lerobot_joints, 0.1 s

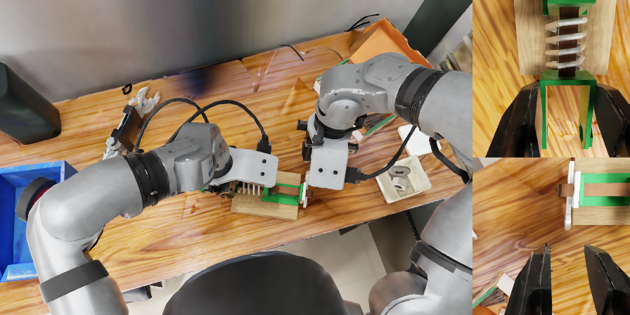R joints -118 -65 130 5 16 -41 54, 239 -165 96, -17 6 -98, 41 91 -1, 26. L joints -106 30 -101 1 -48 40 -45, 252 -22 50, -10 -21 -97, -91 41 0, 38. Camera 87 15 698, 30 -8 -95, -27 -96 0
{"right_j1.pos": -117.8, "right_j2.pos": -65.4, "right_j3.pos": 130.4, "right_j4.pos": 4.9, "right_j5.pos": 16.3, "right_j6.pos": -41.0, "right_j7.pos": 53.7, "right_grip.pos": 32, "left_j1.pos": -106.2, "left_j2.pos": 29.5, "left_j3.pos": -101.2, "left_j4.pos": 0.7, "left_j5.pos": -47.8, "left_j6.pos": 39.8, "left_j7.pos": -44.9, "left_grip.pos": 48}

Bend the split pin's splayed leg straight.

{"right_j1.pos": -116.4, "right_j2.pos": -64.7, "right_j3.pos": 130.5, "right_j4.pos": 4.1, "right_j5.pos": 14.7, "right_j6.pos": -39.2, "right_j7.pos": 51.0, "right_grip.pos": 31, "left_j1.pos": -106.2, "left_j2.pos": 29.5, "left_j3.pos": -101.2, "left_j4.pos": 0.7, "left_j5.pos": -47.8, "left_j6.pos": 39.8, "left_j7.pos": -44.9, "left_grip.pos": 0}
